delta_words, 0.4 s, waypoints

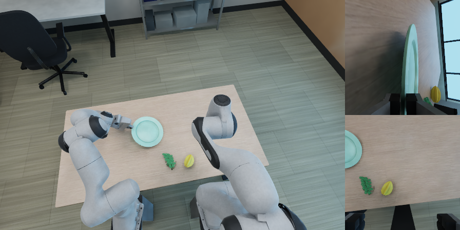R 196 913 435, 0 100 1, 100 0 6, 78. L -326 1277 628, 84 53 -8, 53 -84 -10, 6. Camera 1358, -1 87 50, 100 1 0

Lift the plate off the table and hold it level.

R open 1 L right 1 up 14 tipaway 2 cw 3 tipright 11 close 6
